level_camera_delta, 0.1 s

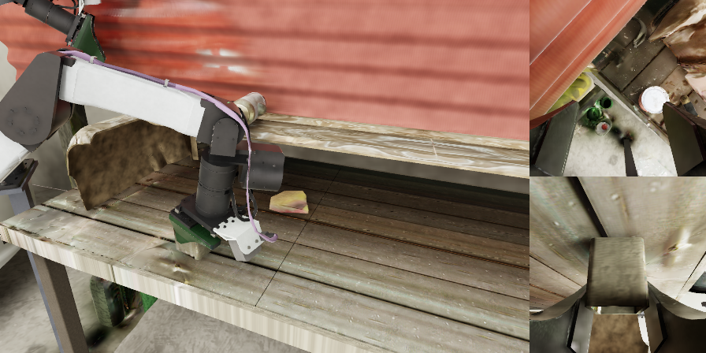R -134 370 567, -20 96 19, -59 3 -80, 46. L -460 99 1048, 79 54 30, 35 1 -94, 87. Camera 408, 0 41 91, 100 0 0

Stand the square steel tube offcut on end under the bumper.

R491508497498500506457 L500500500
